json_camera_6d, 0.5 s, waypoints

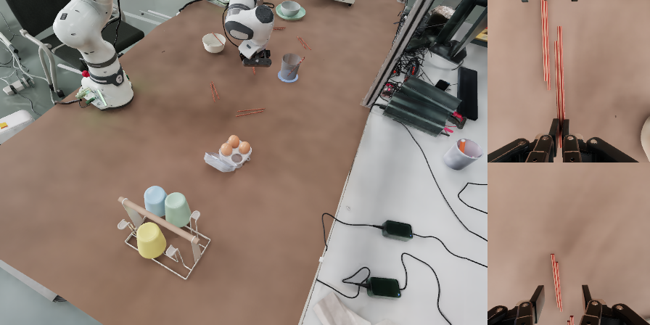R 42 -477 1341, -9 16 98, -99 2 -10, 48. L 24 -607 1419, -10 59 80, -99 0 -12, 8. Camera 871, 6 -57 -82
{"right": {"position": [0.042, -0.477, 1.341], "rotation": [0.036, 0.987, -0.155, -0.995, 0.021, -0.099], "gripper": 0.048}, "left": {"position": [0.024, -0.607, 1.419], "rotation": [0.074, 0.810, -0.582, -0.992, 0.002, -0.124], "gripper": 0.008}}

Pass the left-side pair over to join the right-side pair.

{"right": {"position": [0.039, -0.477, 1.337], "rotation": [0.036, 0.987, -0.156, -0.995, 0.021, -0.096], "gripper": 0.048}, "left": {"position": [0.033, -0.558, 1.391], "rotation": [0.075, 0.820, -0.567, -0.995, 0.025, -0.097], "gripper": 0.007}}
